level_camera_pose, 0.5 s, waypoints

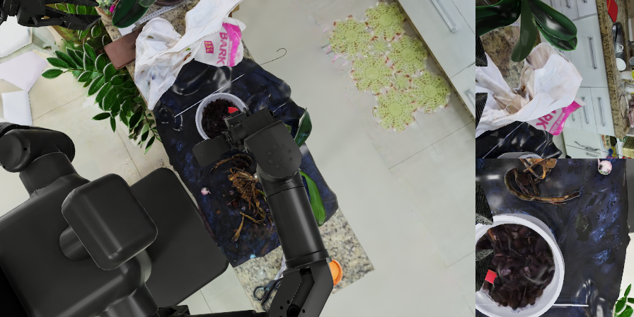R -6 1044 228, -15 97 18, -46 -23 86, 26. L -328 900 482, 79 58 19, 22 2 -98, 28. Camera 1198, 0 99 15, 100 0 0
R499761307485597518454477586026 L418725371579558519522502402028

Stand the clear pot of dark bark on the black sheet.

R501761303488598517445479581027 L418725371579558519522502402027
